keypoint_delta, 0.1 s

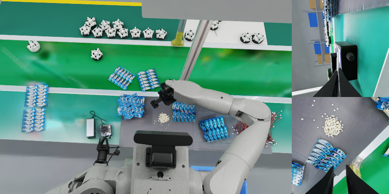R 123 1228 422, 5 100 -7, -55 8 83, 20. L -269 1384 225, 5 22 97, -1 98 -22, 2. Camera 1424, 0 94 35, 100 0 0

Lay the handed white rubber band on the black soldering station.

R500500500498500504502500496 L499502501498534492499472507
